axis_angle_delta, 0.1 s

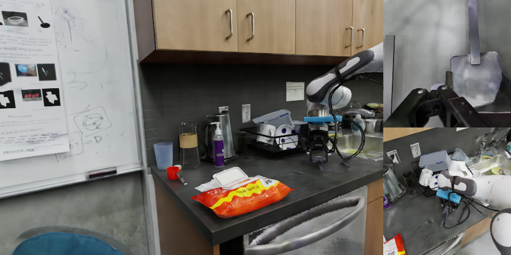R 496 -171 32, -28 33 -90, 77 64 0, 56. Camera -105 669 333, 91 -38 -14, -39 -92 -6

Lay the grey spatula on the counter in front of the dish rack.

position: 1.4 -0.4 -1.3; rotation: -0.71 -0.68 -0.16 1.0; gripper: 1.6
